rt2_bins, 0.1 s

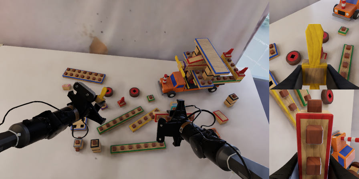R 353 -123 125, 68 32 -66, 68 4 73, 31. L 360 149 167, 77 -35 -54, -50 -85 -17, 31. Camera 2 -36 733, 60 8 -79, 13 -99 0

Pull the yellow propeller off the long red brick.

0 128 126 126 126 135 125 255 131 135 124 134 132 131 255
